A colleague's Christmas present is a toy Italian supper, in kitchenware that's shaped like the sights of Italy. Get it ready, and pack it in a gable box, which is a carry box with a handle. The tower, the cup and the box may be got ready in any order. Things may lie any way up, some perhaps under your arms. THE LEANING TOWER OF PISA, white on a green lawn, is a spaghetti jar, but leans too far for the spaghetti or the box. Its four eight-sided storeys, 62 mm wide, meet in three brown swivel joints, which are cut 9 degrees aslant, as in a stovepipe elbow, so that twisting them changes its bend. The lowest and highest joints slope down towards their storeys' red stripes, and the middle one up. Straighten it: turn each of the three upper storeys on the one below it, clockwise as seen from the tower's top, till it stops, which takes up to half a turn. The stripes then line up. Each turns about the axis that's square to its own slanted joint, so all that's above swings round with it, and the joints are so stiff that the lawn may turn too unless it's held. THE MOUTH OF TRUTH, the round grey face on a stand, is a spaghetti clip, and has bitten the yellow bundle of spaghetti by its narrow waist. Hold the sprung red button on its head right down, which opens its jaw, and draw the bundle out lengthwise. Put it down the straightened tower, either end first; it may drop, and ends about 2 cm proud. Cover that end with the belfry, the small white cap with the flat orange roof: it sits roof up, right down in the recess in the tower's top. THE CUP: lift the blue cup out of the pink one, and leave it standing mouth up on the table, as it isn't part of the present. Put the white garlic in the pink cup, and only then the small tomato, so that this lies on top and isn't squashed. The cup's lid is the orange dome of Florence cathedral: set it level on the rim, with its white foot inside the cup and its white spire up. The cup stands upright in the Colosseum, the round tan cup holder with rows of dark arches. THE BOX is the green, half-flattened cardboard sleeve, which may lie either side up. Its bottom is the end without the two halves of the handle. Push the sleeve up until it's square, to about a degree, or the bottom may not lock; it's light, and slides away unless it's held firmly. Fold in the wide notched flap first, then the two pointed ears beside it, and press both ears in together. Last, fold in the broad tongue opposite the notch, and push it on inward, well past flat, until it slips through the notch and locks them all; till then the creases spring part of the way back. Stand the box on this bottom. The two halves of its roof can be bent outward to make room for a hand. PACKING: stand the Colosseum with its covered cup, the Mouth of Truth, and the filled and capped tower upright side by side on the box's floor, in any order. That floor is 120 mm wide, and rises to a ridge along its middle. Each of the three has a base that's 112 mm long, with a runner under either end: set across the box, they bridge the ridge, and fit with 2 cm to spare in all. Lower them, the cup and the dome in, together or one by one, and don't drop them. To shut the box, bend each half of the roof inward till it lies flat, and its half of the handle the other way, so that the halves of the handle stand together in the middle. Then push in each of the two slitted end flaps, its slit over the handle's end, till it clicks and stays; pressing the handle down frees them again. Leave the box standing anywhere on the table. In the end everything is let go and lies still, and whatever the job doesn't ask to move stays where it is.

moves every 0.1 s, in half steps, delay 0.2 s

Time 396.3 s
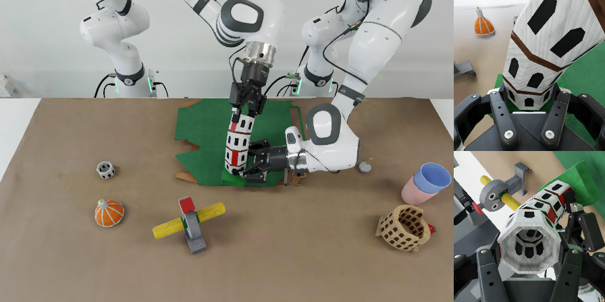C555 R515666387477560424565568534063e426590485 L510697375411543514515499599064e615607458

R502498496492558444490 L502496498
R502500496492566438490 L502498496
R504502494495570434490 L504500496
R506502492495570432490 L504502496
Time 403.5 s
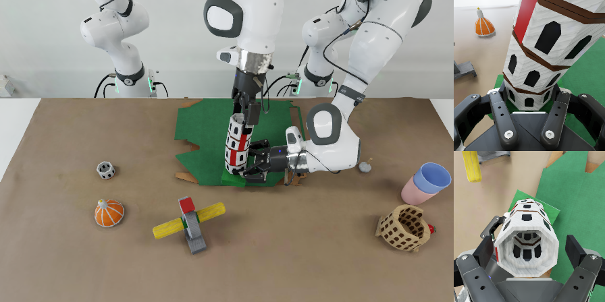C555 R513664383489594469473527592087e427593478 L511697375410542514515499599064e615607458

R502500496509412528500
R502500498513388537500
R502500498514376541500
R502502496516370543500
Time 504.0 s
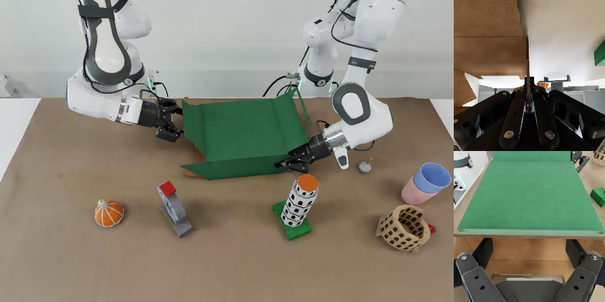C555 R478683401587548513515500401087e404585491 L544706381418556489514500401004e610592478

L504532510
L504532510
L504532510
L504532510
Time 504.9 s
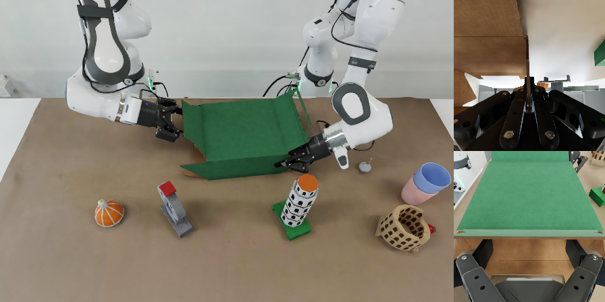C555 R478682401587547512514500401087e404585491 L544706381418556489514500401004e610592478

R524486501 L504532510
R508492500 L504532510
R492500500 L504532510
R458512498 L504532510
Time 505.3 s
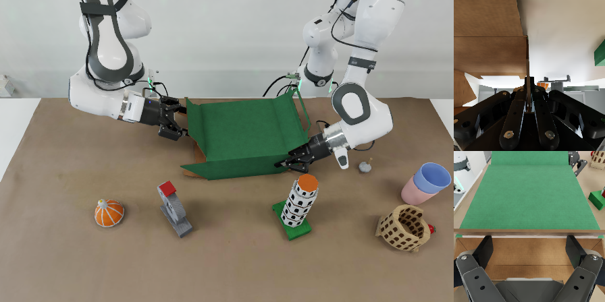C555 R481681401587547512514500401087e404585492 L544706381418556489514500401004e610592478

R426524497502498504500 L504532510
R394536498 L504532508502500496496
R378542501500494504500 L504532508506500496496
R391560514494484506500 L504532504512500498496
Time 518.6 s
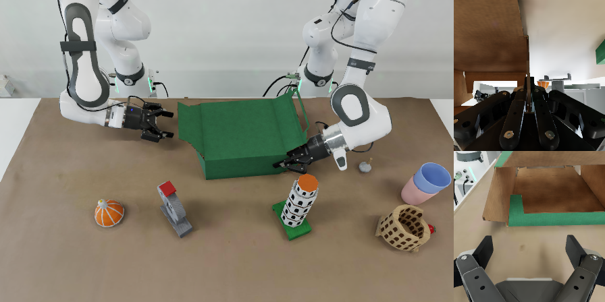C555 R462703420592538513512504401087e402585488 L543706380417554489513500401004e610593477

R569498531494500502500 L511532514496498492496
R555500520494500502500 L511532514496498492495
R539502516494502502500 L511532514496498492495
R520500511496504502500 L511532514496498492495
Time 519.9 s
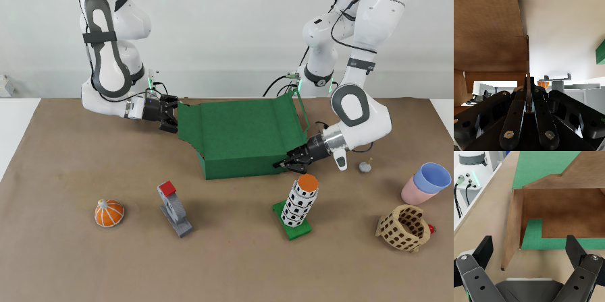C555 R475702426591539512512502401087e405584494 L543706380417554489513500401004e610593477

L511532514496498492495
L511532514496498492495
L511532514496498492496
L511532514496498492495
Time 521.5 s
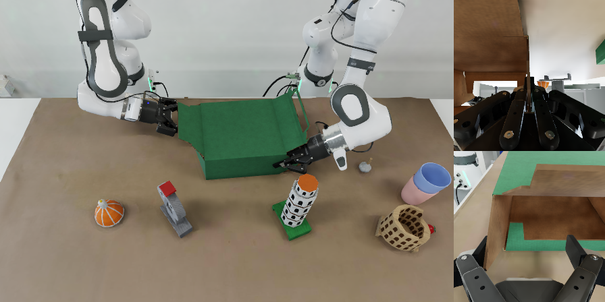C555 R475700417592538508510498401087e405585491 L543706380417554489513500401004e610593477

R552518450506494504500 L511532514496498492495
R562516458508496504500 L511532514496498492495
R567514469508498502500 L511532514496498492496
R569512477508500502500 L511532514496498492496
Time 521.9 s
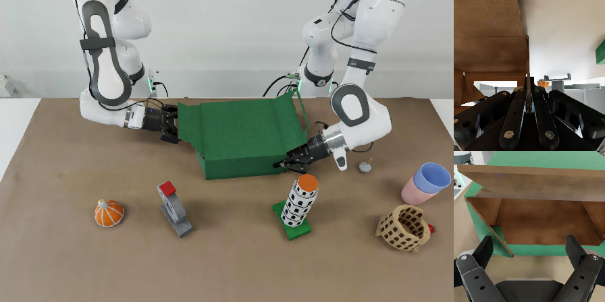C555 R480700411592539510512497401087e406586485 L543706380417554489513500401004e610593477

R557510484508500500500 L511532514496498492495
R547510488508500500500 L511532514496498492495
R525508487508500500500 L511532514496498492496
R509508484508500500500 L511532514496498492495
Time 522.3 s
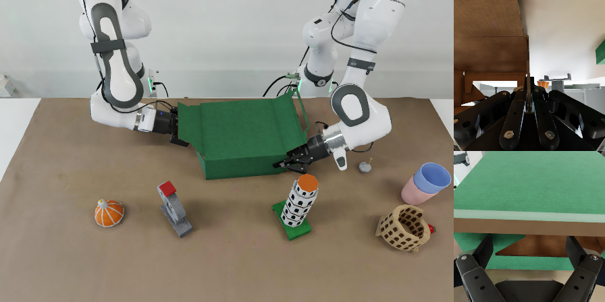C555 R487701410591539510512497401087e407587483 L543706380417554489513500401004e610593477

R483508481508500500500 L511532514496498492495
R459508478508500500500 L511532514496498492496
R435508475508500500500 L511532514496498492495
R417506479508498500500 L511532514496498492496
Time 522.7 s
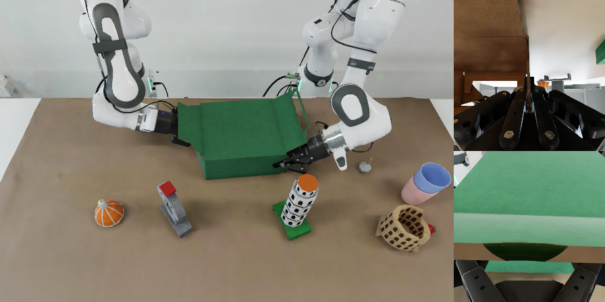C555 R486701409592539509512497401087e407587482 L543706380417554489513500401004e610593477

R435500471510496498500 L511532514496498492495
R461496464510496496500 L511532514496498492496
R485496467508494496500 L511532514496498492496
R499500470508492496500 L511532514496498492495
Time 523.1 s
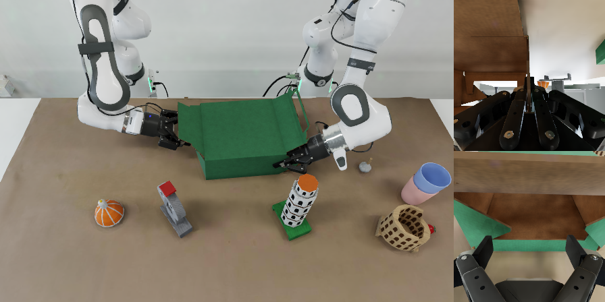C555 R476701405592539507509497400087e405587482 L543706380417554489513500401004e610593477

R503506480510492498500 L511532514496498492495
R501508486510492500500 L511532514496498492496
R504508492510494500500 L511532514496498492495
R510508494510494500500 L511532514496498492496
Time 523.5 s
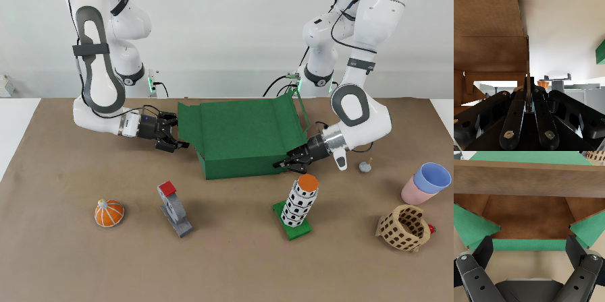C555 R476700403592538508510496401087e405588480 L543706380417554489513500401004e610593477

R526506497510494500500 L511532514496498492496
R544506500510494500500 L511532514496498492496
R540506498510494500500 L511532514496498492496
R532508493510496500500 L511532514496498492496
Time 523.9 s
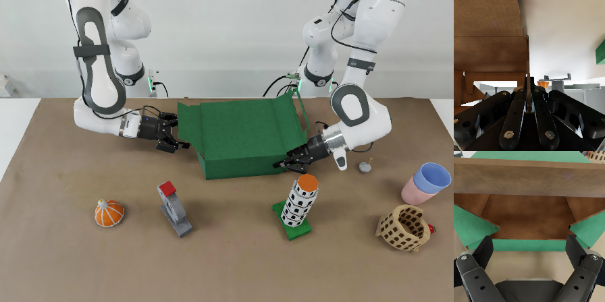C555 R478700403592538509511497401087e405588479 L543706380417554489513500401004e610593477

R519508487508500500500 L511532514496498492496
R511510482508500500500 L511532514496498492495
R509510482508502500500 L511532514496498492496
R509510482508502500500 L511532514496498492495
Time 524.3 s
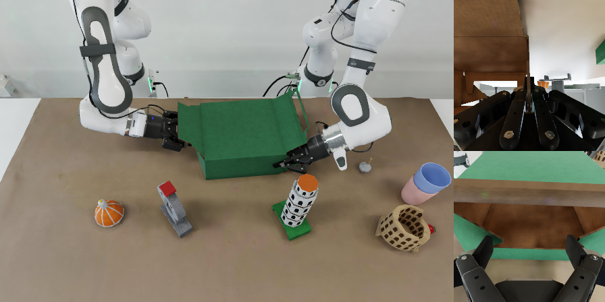C555 R480699405592537511513497401087e406588479 L543706380417554489513500401004e610593477

R509508482506500500500 L511532514496498492495
R507506484 L511532514496498492496
R504504488 L511532516496500492496
R500500494 L511532516496500492496
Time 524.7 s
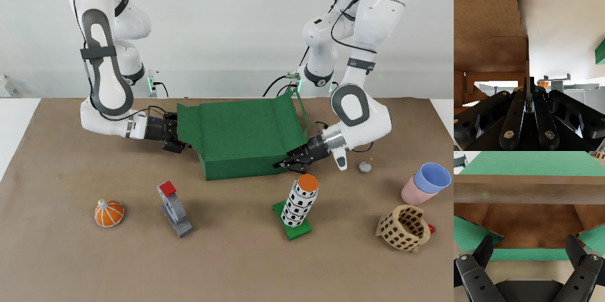C555 R482701403592537512512500401087e406589477 L543706380417555488514500401004e610593477

R498496500 L511532516496500492496
R496494504 L511532516496500492496
R496494506 L511532516496500492496
R496494506 L511532516496500492495
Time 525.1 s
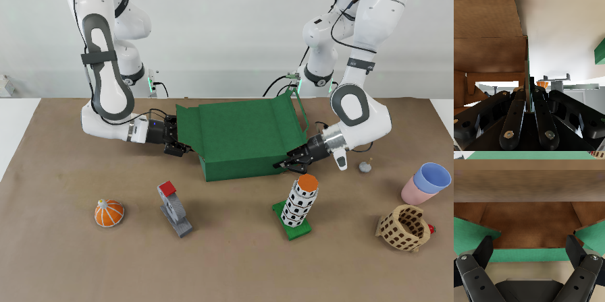C555 R482701402592537512512501401087e406589475 L543706380417555488514500401004e610593477

R496494506 L511532516496500492495
R496494506 L511532516496500492495
R496494506 L511532516496500492496
R496494506 L511532516496500492496
R498494506 L511532516496500492496
R498494506 L511532516496500492496
R498496506 L511532516496500492495
R498496506 L511532518496500492495
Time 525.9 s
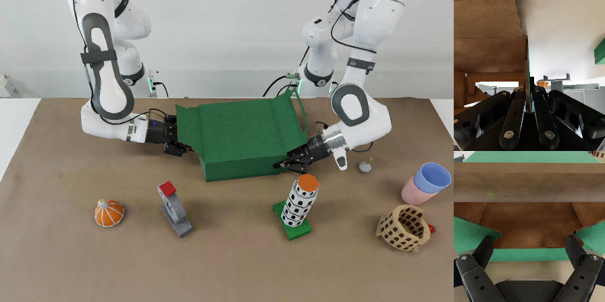C555 R482701402592537512513500401087e406589475 L543706380417555488514499401004e610593477

R500498506 L511532518496500494496
R500500506 L511532518498500494496
R500500506 L511532518498500494496
R500500506 L511532518498500494496
R518500509 L511532518498500494495
R538500510 L511532518498500494496
R554502510 L511532518498500494496
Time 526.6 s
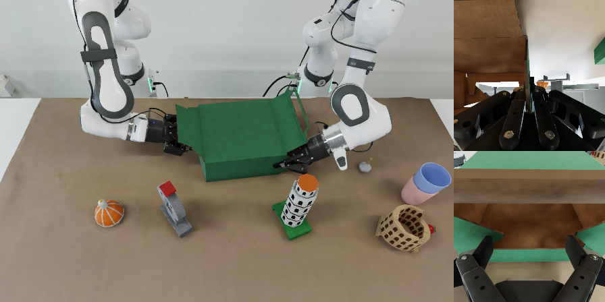C555 R482700402592537512513500401087e406589476 L543706380417555488514499401004e610593477

R566502507 L511532518498500494496
R560504500 L511532518498500494496
R550504496 L511532518498500494496
R536504491500506500500 L511532518498500494495
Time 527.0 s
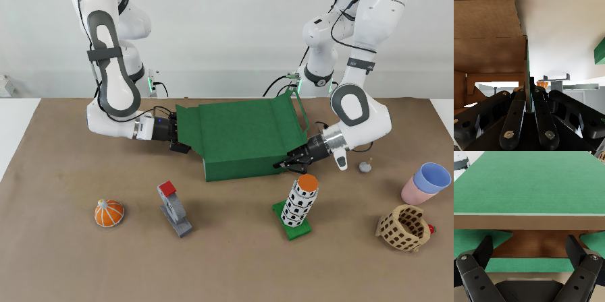C555 R488700405592537514515501401087e407589476 L543706380417555488514499401004e610593477

R525504487500506500500 L511532518498500494496
R521504485500506500500 L511532518498500494496
R521504485500506500500 L511532518498500494496
R507502482498506502500 L511532518498500494495
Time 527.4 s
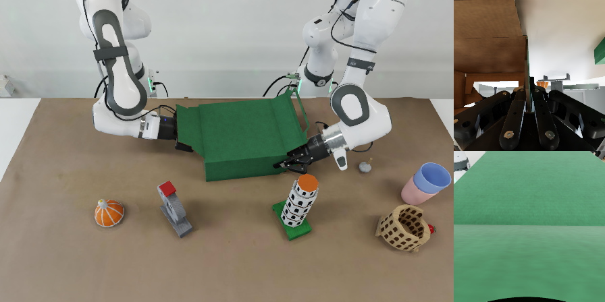C555 R490700406592537515515501401087e408589477 L543706380417555488514499401004e610593477

R493500482498506504500 L511532518498500494495
R457494478498506506500 L511532518498500494496
R421486475498504510500 L511532518498500494496
R385482475497504514500 L511532518498500494496
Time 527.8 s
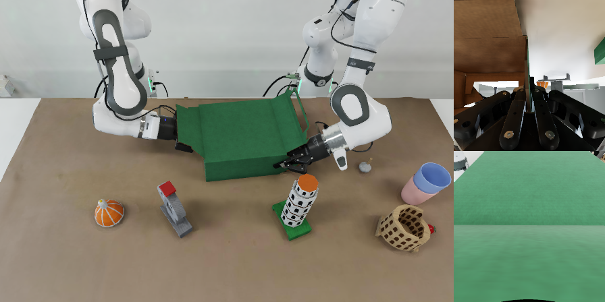C555 R489700405592538513514501401087e407589477 L543706380417555488514499401004e610593477

R365478481497502514500 L511532516498500494496
R358476486497500514500 L511532516498500494496
R360478492499500514500 L511532516498500494495
R384452495499500524460 L511532516498500494496
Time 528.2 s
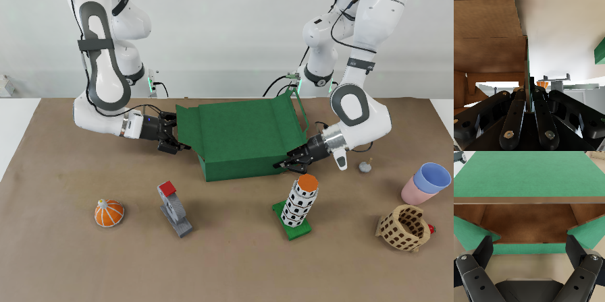C555 R472697400589544511512500401087e404587482 L543706380417555488514499401004e610593477

R406426498497498532460 L511532516498500494495
R452388500494498544460 L511532516498500494496
R488358498492498550460 L511532516498500494495
R510342496492498554475 L511532516498500494496
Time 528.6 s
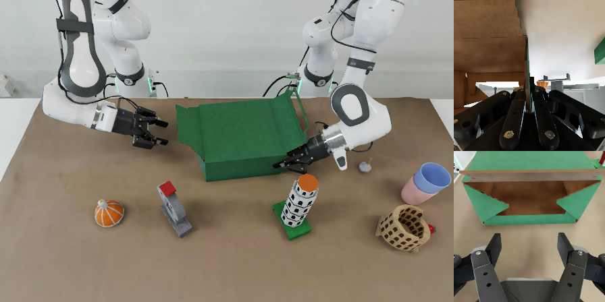C555 R457688398582556511512502401056e402585492 L543706380417555488514499401004e610593477

R522342495490498556486 L511532516498500494496
R550394496490498546500 L511532516498500494495
R576444499495498536500 L511532516498500494496
R584514499499498520500 L511532516498500494496
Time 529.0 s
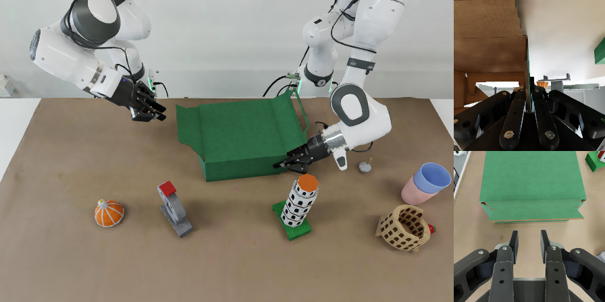C555 R460663399564576507511500401031e404583508 L543706380417555488514499401004e610593477

R580562493500498512500 L511532516498500494496
R565586489500498506500 L511532516498500494496
R553598486 L511532516498500494496
R541584486 L511532516498500494496
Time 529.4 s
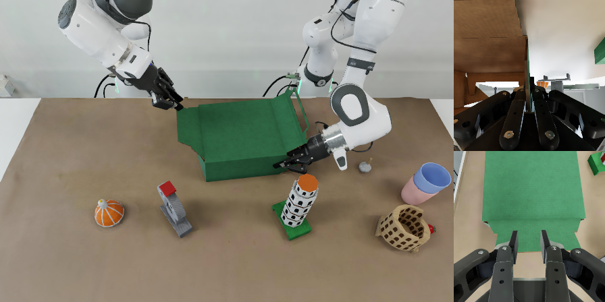C555 R473664402557582506512499401031e406584511 L543706380417555488514499401004e610593477

R535566485 L511532516498500494496
R525540487 L511532516498500494496
R517524487 L511532516498500494496
R513514486 L511532516498500494496
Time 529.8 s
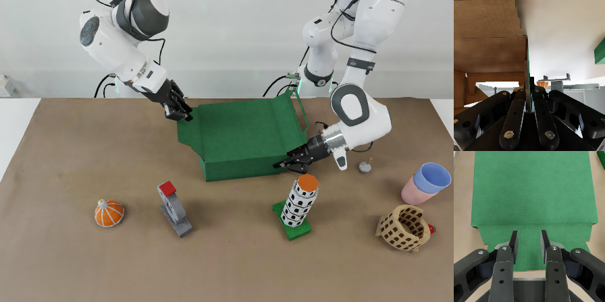C555 R477674402555583507511501401031e407584507 L543706380417555488514499401004e610593477

R511512486 L511532516498500494496
R510512488 L511532516498500494496
R510512488 L511532516498500494496
R508512488 L511532516498500494496
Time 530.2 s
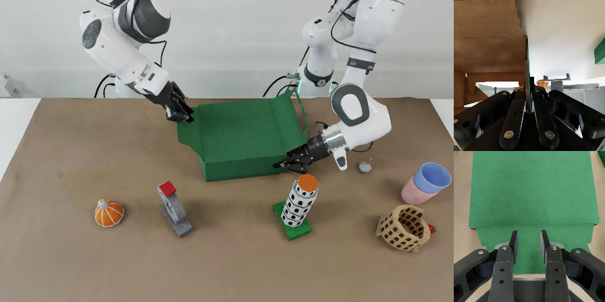C555 R478674401556583507511501401031e407584506 L543706380417555488514499401004e610593477

R506512490 L511532516498500494496
R504508492 L511532516498500494496
R502502494 L511532516498500494496
R502496496 L511532516498500494496
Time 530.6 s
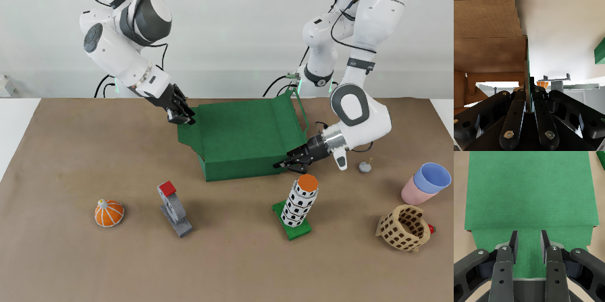C555 R479676400557582507511501401031e407584505 L543706380417555488514499401004e610593477

R500492498 L511532516498500494496
R500490498 L511532516498500494496
R500492498 L511532516498500494496
R500496500 L511532516498500494496
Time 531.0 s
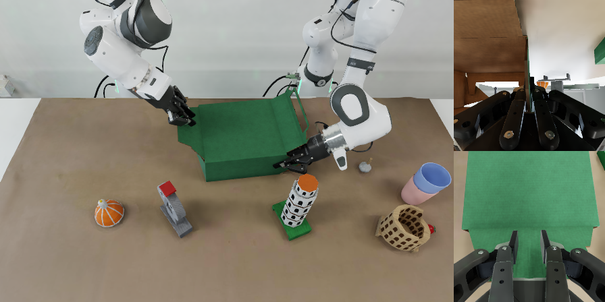C555 R479676400557582507512500401031e407584504 L543706380417555488514499401004e610593477

L511532516498500494496
R498500504 L511532516498500494496
R498500504 L511532516498500494496
R498500504 L511532516498500494496
R498500504 L511532516498500494496
R500500504 L511532516498500494496
L511532516498500494496
L511532516498500494496
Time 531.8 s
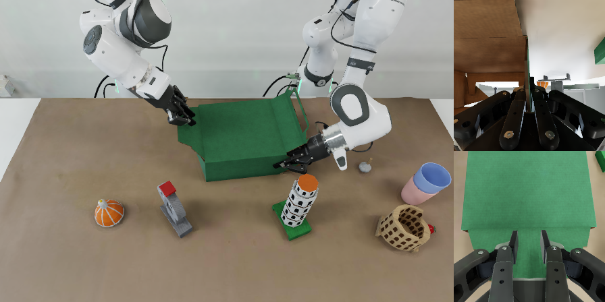C555 R479676400557582507512500401031e407584504 L543706380417555488514499401004e610593477

L511532516498500494496
L511532516498500494496
R492506498500498498500 L511532516498500494496
R486512495502498494500 L511532516498500494496
R471530487503496486500 L511532516498500494496
R459546478503496480500 L511532516498500494496
R455570478505496472500 L511532516498500494496
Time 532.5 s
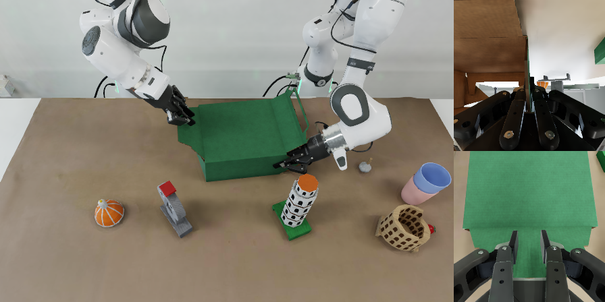C555 R478676399559580508513500401031e407584502 L543706380417555488514499401004e610593477

R455586482505496468500 L511532516498500494496
R472596489507498466500 L511532516498500494496
R488600496507500466500 L511532516498500494496
R510596502505500466500 L511532516498500494496
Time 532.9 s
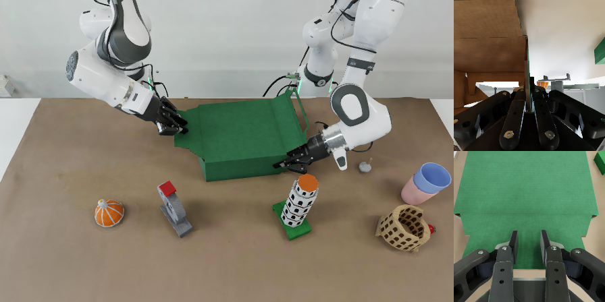C555 R472685396571570511515500401031e406584494 L543706380417555488514499401004e610593477

R526592505505500468500 L511532516498500494496
R540582510505500474500 L511532516498500494496
R548572510505500480500 L511532516498500494496
R554558512503500486500 L511532516498500494496
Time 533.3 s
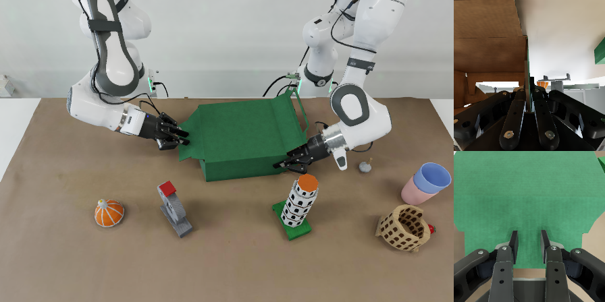C555 R475698397582556513515500401031e406587482 L543706380417555488514499401004e610593477

R562546512502500490500 L511532516498500494496
R568534513 L511532516498500494496
R572526511 L511532516498500494495
R574516509 L511532516498500494496
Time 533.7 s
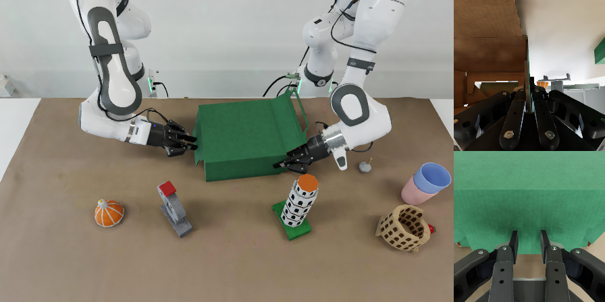C555 R481704398586549513515501401031e407589475 L543706380417555488514499401004e610593477

R572508509 L511532516498500494496
R564504509 L509532518498500494496
R560500508 L509532518496500494495
R550502506 L509532518496500494496
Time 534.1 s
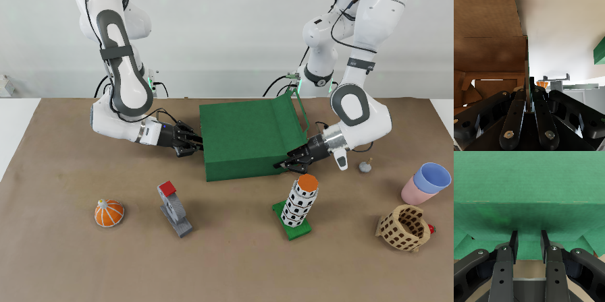C555 R488705399586550513515500401031e409590474 L543706380417555488514499401004e610593477

R538504504 L509532520494500492495
R528506501 L509532520494500492495
R524506501 L509532520494500492495
R524504499 L509532520494500492496
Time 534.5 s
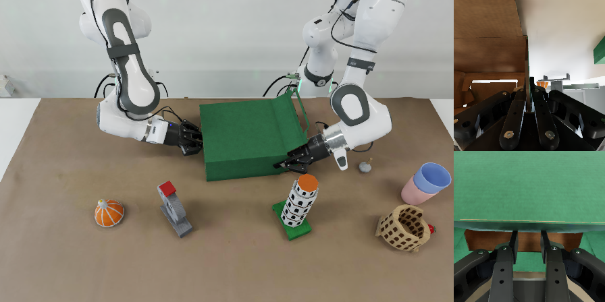C555 R491705400585550514516499401031e410590474 L543706380417555488513498401004e610593478

R522502499 L509532518494498492496
R514502497 L509532518494498492495
R506500496 L509532518496498492495
L509532518496498492496
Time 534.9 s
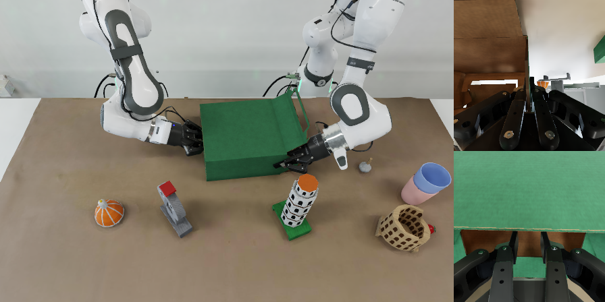C555 R494706400585550514516500401031e410590474 L543706380417555487513497401004e610593478

R496498498 L509532518496498492495
R496498498 L509532518496498492495
R496498498 L509532518496500492495
R496498500 L509532518496500492496
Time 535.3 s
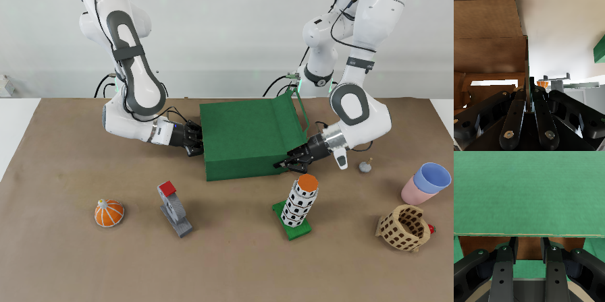C555 R494706400585550513515501401031e410591473 L543706380417555487513497401004e610592478

R496498500 L509532518496500492496
R496498500 L509532518496500492495
R496498500 L509532518496500492495
R496498500 L509532518496500492495
R496498500 L509532518496500492495
R496498500 L509532518496500492495
R496498500 L509532518496500492496
R496498500 L509532518496500492496
R496498500 L509532518496500492495
L509532518496500492495
L509532518496500492495
L509532518496500492495
L509532518496500492495
L509532518496500492495
L509532518496500492495
L509532518496500492495
L509532518496500492496
L509532518496500492495
L509532518496500492495
L509532518496500492495
R492498502 L509532518496500492495
R486498501 L509532518496500492495
R468498499 L509532518496500492495
R452500500 L509532518496500492496
R436500499 L509532518496500492495
R424504503 L509532518496500492496
